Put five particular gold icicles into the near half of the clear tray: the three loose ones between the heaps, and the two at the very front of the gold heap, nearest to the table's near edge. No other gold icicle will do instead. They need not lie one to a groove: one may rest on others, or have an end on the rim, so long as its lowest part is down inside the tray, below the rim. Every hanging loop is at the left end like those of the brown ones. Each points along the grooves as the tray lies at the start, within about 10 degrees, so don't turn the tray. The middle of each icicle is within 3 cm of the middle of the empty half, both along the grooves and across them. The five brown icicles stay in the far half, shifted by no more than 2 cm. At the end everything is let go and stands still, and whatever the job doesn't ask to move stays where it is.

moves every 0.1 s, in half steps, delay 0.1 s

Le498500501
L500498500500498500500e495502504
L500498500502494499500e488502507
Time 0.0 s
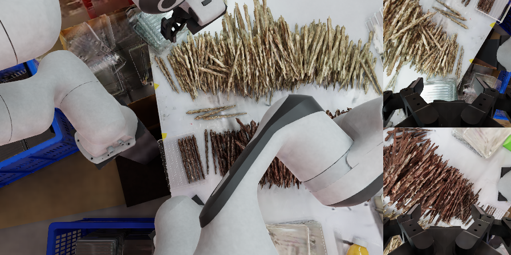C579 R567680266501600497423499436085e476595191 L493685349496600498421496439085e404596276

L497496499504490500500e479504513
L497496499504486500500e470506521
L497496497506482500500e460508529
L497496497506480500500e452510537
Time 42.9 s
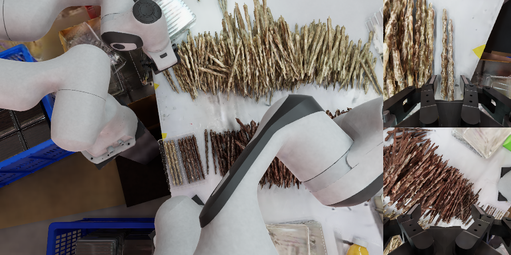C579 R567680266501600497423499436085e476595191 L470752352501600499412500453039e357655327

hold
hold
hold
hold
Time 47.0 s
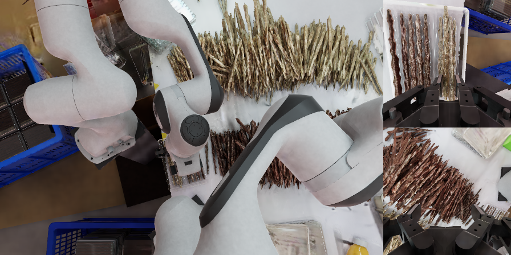C579 R567680266501600497423499436085e476595191 L480746273478597494406477475019e440646376

L500500500498502501514
L498500501498502501508
L498500501498502501508
hold
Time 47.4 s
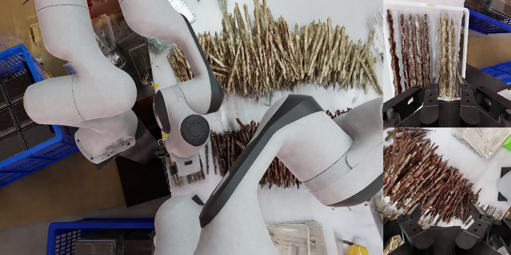C579 R567680266501600497423499436085e476595191 L480746273477597494406477475027e440646376

L503492501
L503484501
L517454504
L528424506
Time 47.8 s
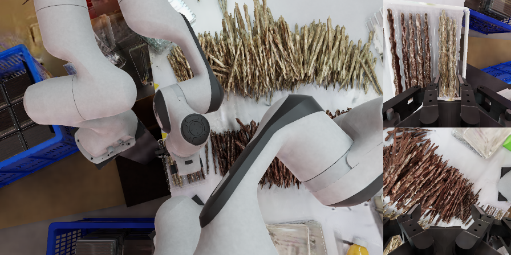C579 R567680266501600497423499436085e476595191 L480745273478597494406477475027e439646376

L544406508500502504528
L553400513502502506528e503524507
L550414512500502506525e516532508
L542428507500504506517
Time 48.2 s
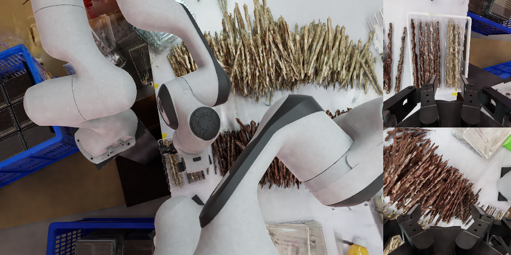C579 R567680266501600497423499436085e476595191 L487734274479597494406478474043e436644376

L522450500499504507508
L505468496499504507500
L496478495501504508500
L490482496501504508500
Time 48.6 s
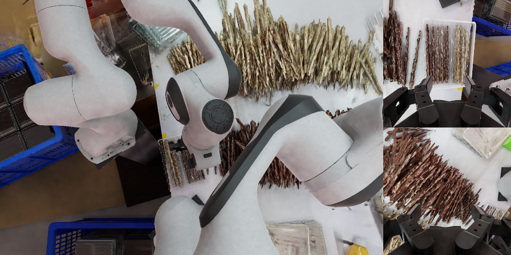C579 R567680266501600497423499436085e476595191 L492729275479597492406478474056e437646376

L490484497501504508500
L490484497502504506500
L495486498502504504500
L497490497
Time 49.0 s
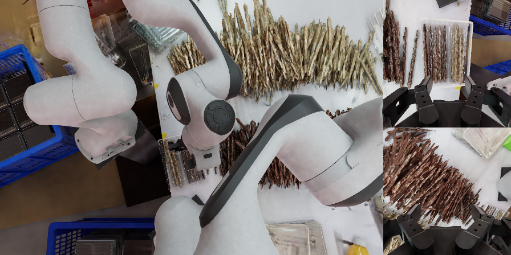C579 R567680266501600497423499436085e476595191 L491728275477597493406476475056e438647376

L499494498
hold
hold
hold
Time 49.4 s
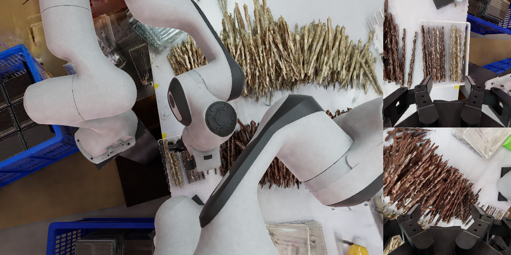C579 R567680266501600497423499436085e476595191 L491727275476597493406475477056e440648377

hold
hold
hold
hold
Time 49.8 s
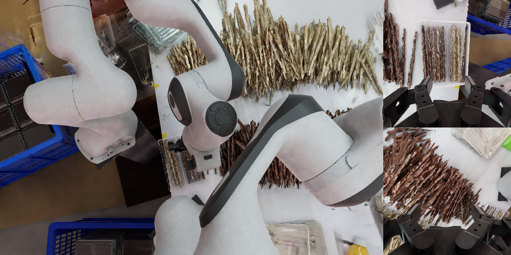C579 R567680266501600497423499436085e476595191 L491727275476597493406475477056e440648377

hold
hold
hold
hold
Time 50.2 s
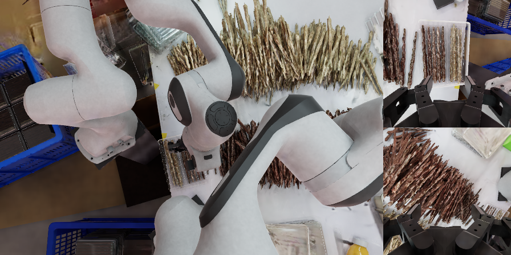C579 R567680266501600497423499436085e476595191 L491727275476597493406475477056e440648377

hold
hold
hold
hold
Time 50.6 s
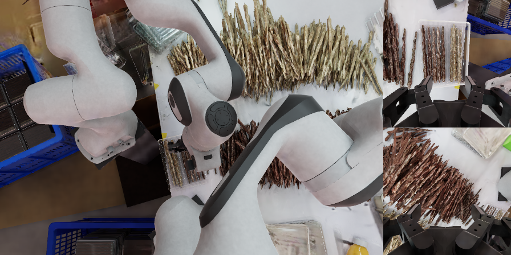C579 R567680266501600497423499436085e476595191 L491727275476597493406475477056e440648377

done
